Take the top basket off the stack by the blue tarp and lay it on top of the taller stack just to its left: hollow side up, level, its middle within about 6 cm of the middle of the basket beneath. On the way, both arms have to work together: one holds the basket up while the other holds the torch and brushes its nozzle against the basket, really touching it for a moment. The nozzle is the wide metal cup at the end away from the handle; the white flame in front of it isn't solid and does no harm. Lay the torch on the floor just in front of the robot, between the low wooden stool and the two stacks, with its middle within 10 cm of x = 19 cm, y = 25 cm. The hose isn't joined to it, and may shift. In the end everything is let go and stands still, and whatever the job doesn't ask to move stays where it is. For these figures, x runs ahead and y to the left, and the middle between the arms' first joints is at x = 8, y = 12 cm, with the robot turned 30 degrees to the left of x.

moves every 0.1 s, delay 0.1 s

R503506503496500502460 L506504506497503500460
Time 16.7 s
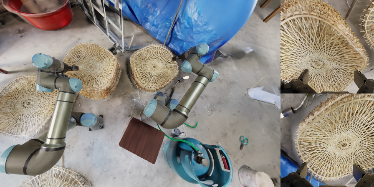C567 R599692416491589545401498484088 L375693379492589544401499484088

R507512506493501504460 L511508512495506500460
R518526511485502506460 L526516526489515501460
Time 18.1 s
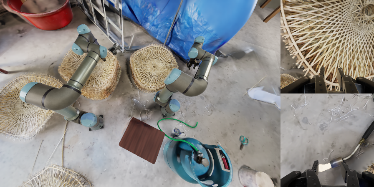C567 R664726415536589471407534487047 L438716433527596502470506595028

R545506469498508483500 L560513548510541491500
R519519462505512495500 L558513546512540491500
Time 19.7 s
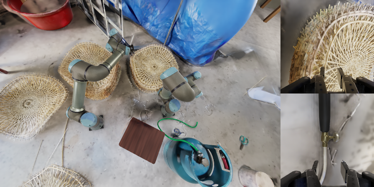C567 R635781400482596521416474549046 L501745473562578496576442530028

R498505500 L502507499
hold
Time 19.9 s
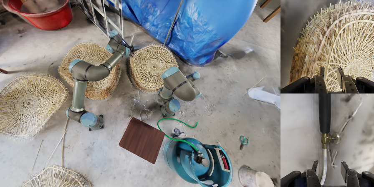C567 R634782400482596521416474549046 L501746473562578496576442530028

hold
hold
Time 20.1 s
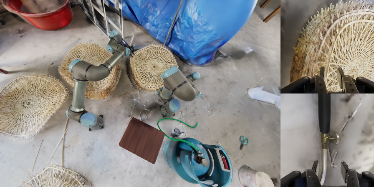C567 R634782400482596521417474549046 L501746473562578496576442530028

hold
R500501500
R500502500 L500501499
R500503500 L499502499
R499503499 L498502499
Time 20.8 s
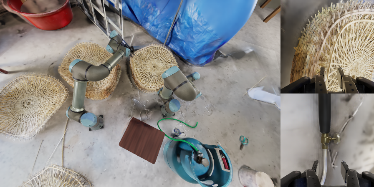C567 R634783400482596521417474549046 L501747472562578495576442530028

R500502500 L498501499
R500502499 L498500500
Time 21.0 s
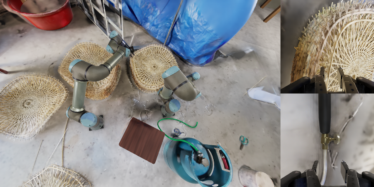C567 R634783400482596521417474549046 L501747472562578495576442530028

R500503499500499500500 L498501500
R500503499 L498501500
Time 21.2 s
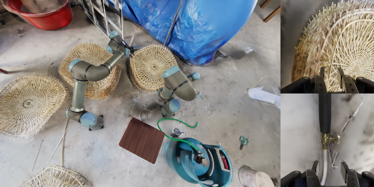C567 R634783400482596521416474548046 L500747472562578495576442530028

R500503500 L498502499
R499503500 L498501499
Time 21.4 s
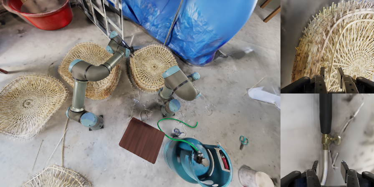C567 R634784400482596521416474548046 L500748472562578495576442530028

R499503499 L498501499
R499503499500499500500 L498501500
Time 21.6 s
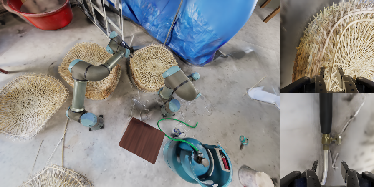C567 R634784400482596521416474548046 L500748471562578495576442530028

R500502499 L498501500
R500500500 L500500500
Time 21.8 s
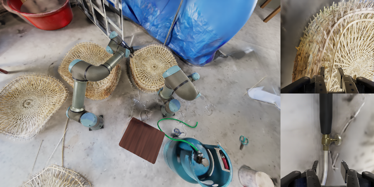C567 R634785400482596520416474547046 L500748471562578496576442530028

R500500500
L500499500
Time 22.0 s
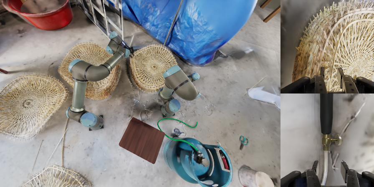C567 R634785400482596520416474547046 L500748471562578496576442530028

hold
hold
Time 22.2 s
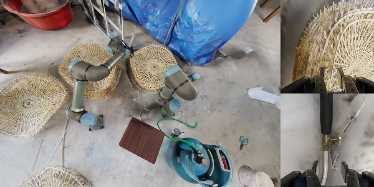C567 R634785400482596520416474547046 L500748471562578496576442530028

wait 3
R500502500 L503500500
R500504500 L506501499
R500506500 L509503498
R499507499 L509504498
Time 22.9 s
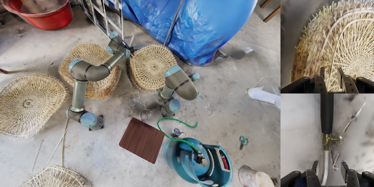C567 R634786400482596520416474547046 L502748471562578496576442530028

R499508499 L509506498
R499508499500499500500 L509506498
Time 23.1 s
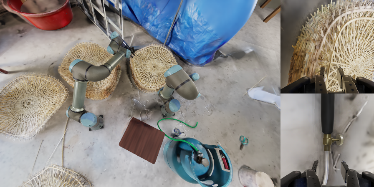C567 R634787400482596520416474547046 L503748471562578496576442530028

R499508499 L509507498
R499507499 L509506497
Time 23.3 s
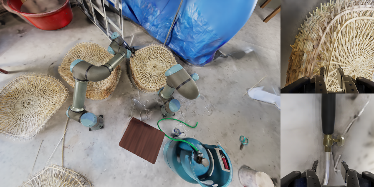C567 R634788400482596520415474546046 L505749470562578496576442530028

R499507499 L509507497
R499507499 L510506497
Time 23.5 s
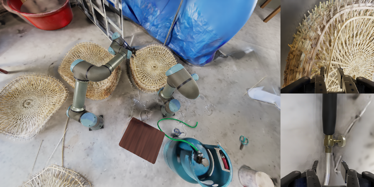C567 R634790400482596520415474546046 L507749470562578496576442530028

R499507499 L510507498
R499506499 L509506498
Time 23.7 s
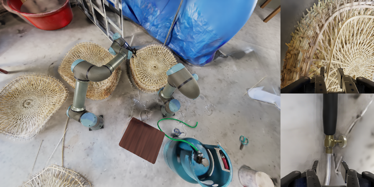C567 R634790400482596520415474546046 L508750469562578496576442530028

R499505499 L509506498
R499504499 L509506498
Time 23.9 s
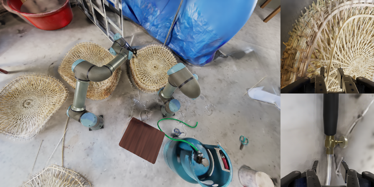C567 R634791400482596520415474546046 L510750469562578496576442530028

R499503499 L506505499
L502504499
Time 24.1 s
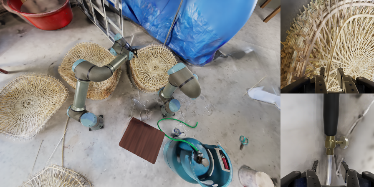C567 R634792400482596520415474546046 L511751469562578496576442530028

L500503500
L500503500
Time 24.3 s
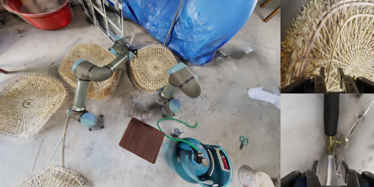C567 R634792400482596520415474546046 L511752469562578496576442530028

L500502500
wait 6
R500500500500500500460 L500500500500500501472
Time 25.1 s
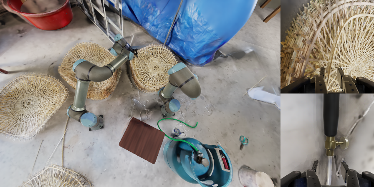C567 R634792400482596520415474546046 L511752469562578496576442530028

R500500500500500500460 L500500500500500501472
R500500500500500500460 L500501500500500501474
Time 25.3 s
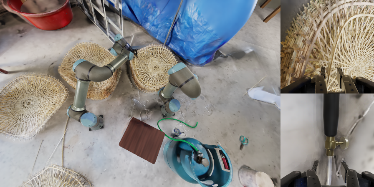C567 R634792400482596520415474546030 L511752469561579496576442530013

R500500500500500500471 L500500500500500500486
R500500500500500500487 L500500500500500500487
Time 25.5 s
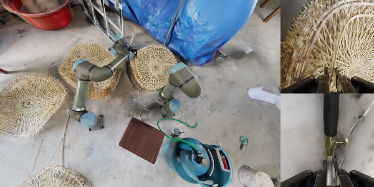C567 R634792400482596520415474546010 L511752469561579496576442530013

R500500500500500500491 L500500500500500500487
R500500500500500500491
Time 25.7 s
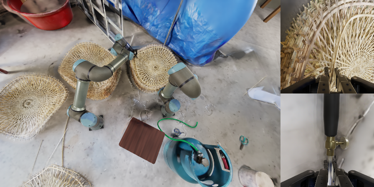C567 R634792400482596520415474546010 L511752469562579496576442530013

R500500500500500500491
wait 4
L500496500500500499490
L500492500501499497490
L500482500502499493490
